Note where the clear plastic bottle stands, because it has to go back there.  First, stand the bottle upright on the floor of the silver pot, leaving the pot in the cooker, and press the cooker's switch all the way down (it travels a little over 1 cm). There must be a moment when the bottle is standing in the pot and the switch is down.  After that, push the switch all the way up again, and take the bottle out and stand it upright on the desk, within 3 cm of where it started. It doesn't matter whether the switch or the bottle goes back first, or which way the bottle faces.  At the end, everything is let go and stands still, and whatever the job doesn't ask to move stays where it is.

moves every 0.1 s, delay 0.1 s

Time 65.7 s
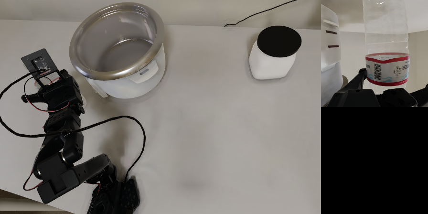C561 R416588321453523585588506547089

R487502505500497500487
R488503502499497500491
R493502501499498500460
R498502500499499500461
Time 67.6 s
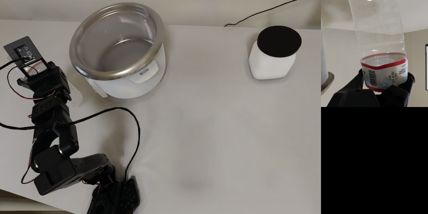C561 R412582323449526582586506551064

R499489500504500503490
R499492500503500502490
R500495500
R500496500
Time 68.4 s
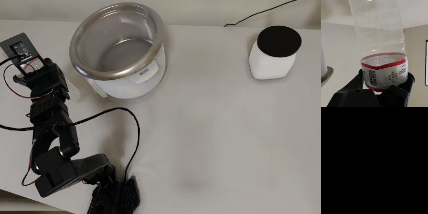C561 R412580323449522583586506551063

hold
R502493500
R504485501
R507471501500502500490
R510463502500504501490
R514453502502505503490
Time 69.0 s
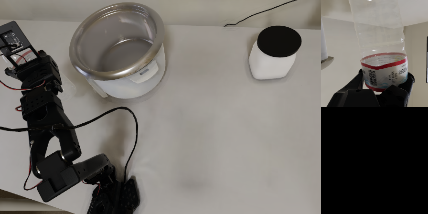C561 R413569324451522584587506549063

R516449501502506504490
R519449500502507508490
R520454501501508509490
R528465506501511505490
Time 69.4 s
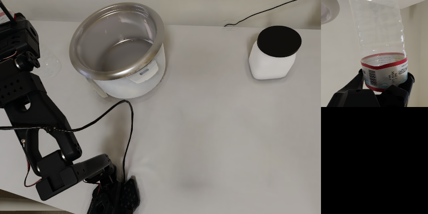C561 R421546324457514589590512541063

R537469510504515502490
R546485516504519495490
R550498519503520489490
R548519522496520491490
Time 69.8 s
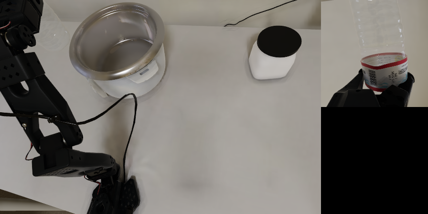C561 R439537330482506598598506518063

R544531521492517496490
R535544517490514499490
R531548512491512502490
R520551507491508502490
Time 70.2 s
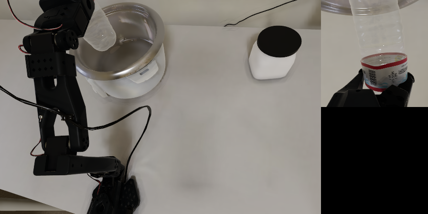C561 R455551336503515599600503496063

R515552504492506501490
R508543501494503501490
R505534499495502501490
R503522499497501501490
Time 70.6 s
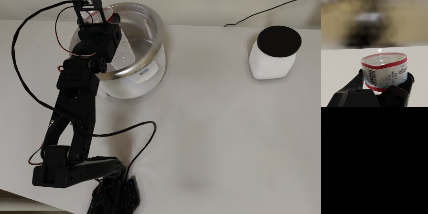C561 R459568337508522597600504491063

R502517498497501501490
R502515498497501501490
R501514498497500501490
R501511499497500501490
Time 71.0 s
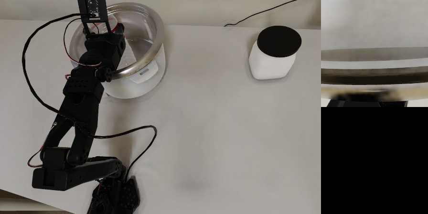C561 R459571336508521597599504491063

R501510499496500501490
R501511499496501501490
R501511500496500501490
R501510500496501501490
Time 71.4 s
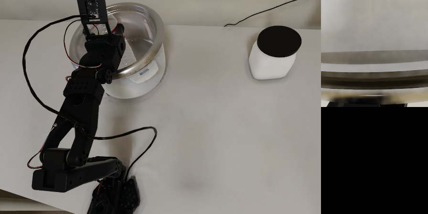C561 R459571336508521597599504491063

R501510500495500501490
R501509500496501501490
R500508500497500501490
R500507500497500500490
R500505500
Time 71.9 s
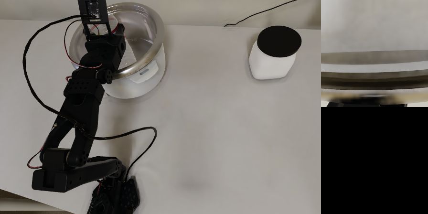C561 R459571336509521597599504490063

R500503500
R500502500
hold
R500502500
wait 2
R500501500499500500518
R500501500500500500518
R500501500500500500514
hold
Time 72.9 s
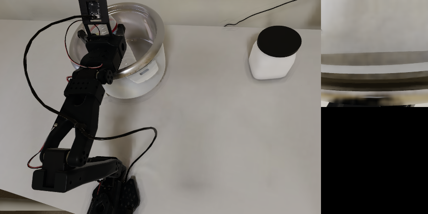C561 R460572336509521597599504490078

hold
hold
hold
R504497495500502500515
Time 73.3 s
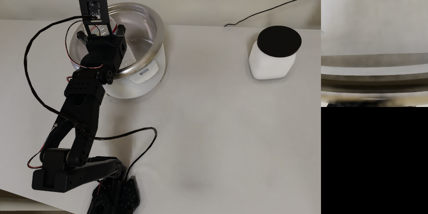C561 R460572336509522597599504490079

R508494489500503500515
R502492476501502500515
R493491465502499499508
R472494468504489497507
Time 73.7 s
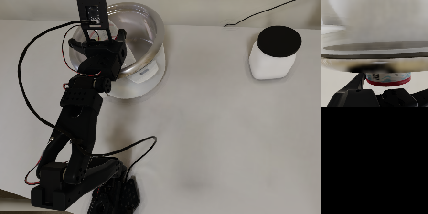C561 R461569327512520597599504487098

R453500474505479495500
R444505478506473494500
R444507481506472494500
R442518485505472495500
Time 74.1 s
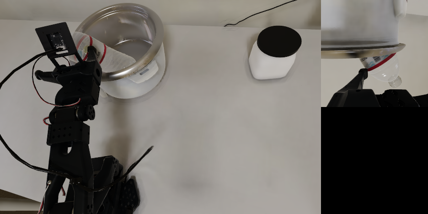C561 R439571317478514597597497523102

R451525489505476495500
R466537496500485496500
R480543502496493498500
R491544504494498498500
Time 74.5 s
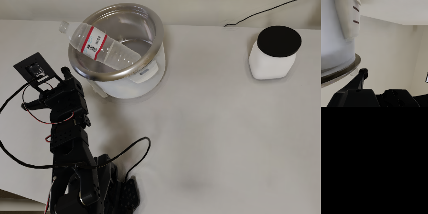C561 R424584316457512589589492544102

R497542504494500498500
R501537505495502498500
R504533505496503499500
R506522505498503500500
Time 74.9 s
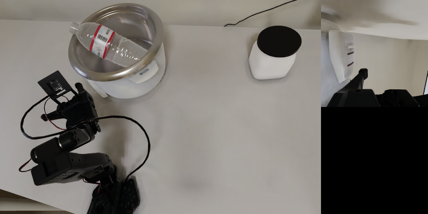C561 R423601316458521588589492545102

R507513506500504500500
R504504505
R501500502
R500498502
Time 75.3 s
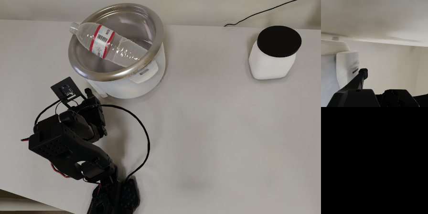C561 R425605317461523589590492542102

R500498502
R500497502
R500497502
R500498501
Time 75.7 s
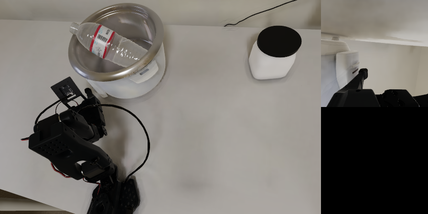C561 R425605318461522589590492542102

R501498501
hold
hold
hold
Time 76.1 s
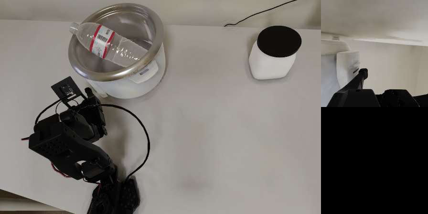C561 R425605318461522589591492542102

R495491499500498500500
R491484498500496500500
R487477496499494498494
R484472494499492496494
R487468494500493494491
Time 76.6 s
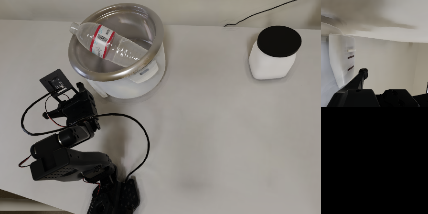C561 R421595317456523587588492547097

R491467493500493493494
R498467493500496492490
R503467494498497491493
R512467499497502489487
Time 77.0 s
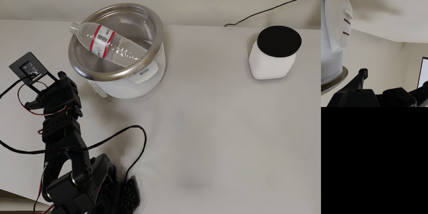C561 R420584316454530584584485552088

R520467504496505487491
R529471512494509486488
R533476517493511486492
R537481519493511485494
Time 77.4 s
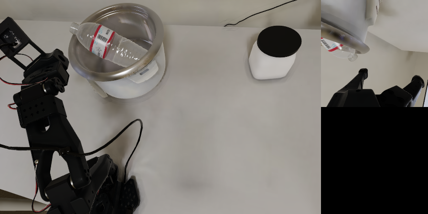C561 R431569320471545584585472544072

R538484520494511485500
R540490520494509484500
R542494519494507482500
R537503519493502480508
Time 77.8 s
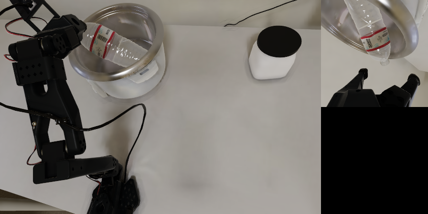C561 R449564329495556582582455536071

R531510518493497479508
R521512513494495484508
R512511509495495488500
R504507504496496494500
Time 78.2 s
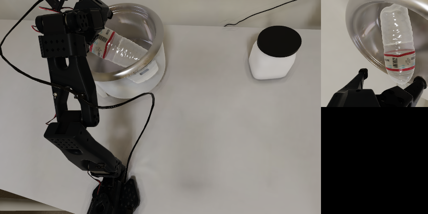C561 R458568335505562578566439544080

R501503500498499498500
hold
R500503500
hold
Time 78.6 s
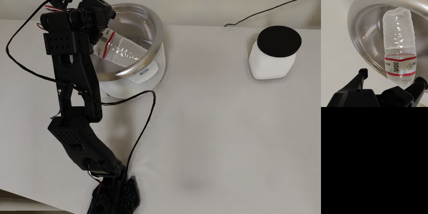C561 R458568335505563578566439545080

hold
hold
hold
hold
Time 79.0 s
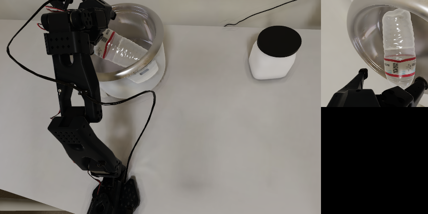C561 R458569335505564577565439546080

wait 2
R496508502497498500500
R492516505495497500500
R489520508494496501500
R487522509494495501500
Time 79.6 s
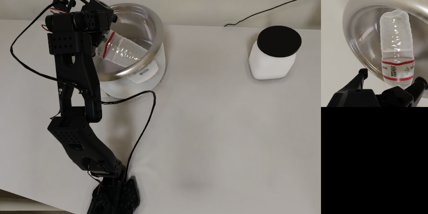C561 R457573337504567574564441550080

R488519512497496500500
R490516513498496500500
R489513510498496500496
R489508508500497500500
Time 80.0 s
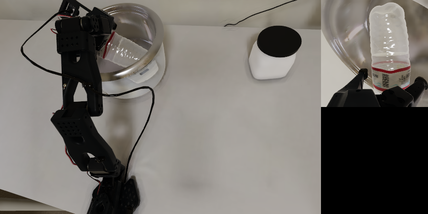C561 R453581341500571571561444556079

R490507506501497500492
R490508504500497500494
R493506501499498500464
R496501500500499500467
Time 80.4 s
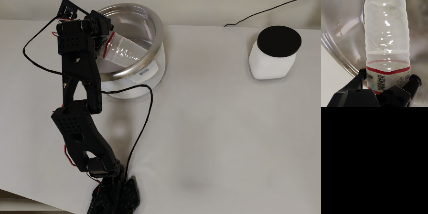C561 R450583343498570572560443557065

R497501500500499500475
R497500501500499500478
R497500501500499500479
R497500500500499500479
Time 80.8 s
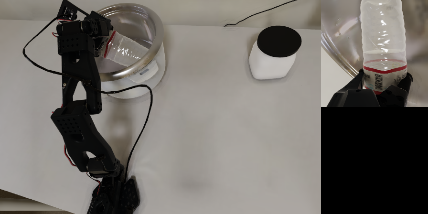C561 R450583343497570572559443557061

R498500500
R498500500
R498500500
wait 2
R498494500501502502490
R497487500503503504490
R497480501508507509490
R498473501512511514490
R504470499517516520490
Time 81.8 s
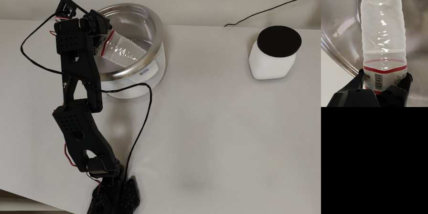C561 R448581343496568573570450551061

R510467497521520524490
R517475492520521525490
R523483490519521525490
R525488488518519522490
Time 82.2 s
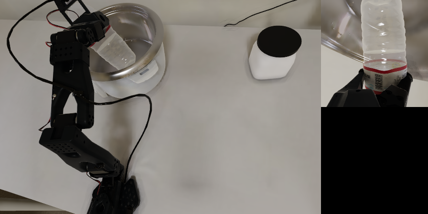C561 R452574341499548588594471517061

R523489488518517520490
R521493488515514516490
R518495489513511512490
R514498492511508509490
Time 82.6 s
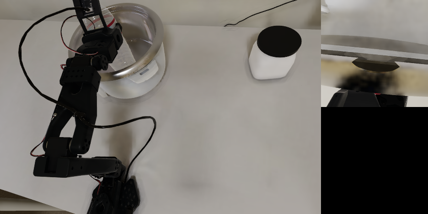C561 R458574337507533594600493495061

R511502494508506506490
R508504496504504503490
R507506497502503502490
R506503498502503501490
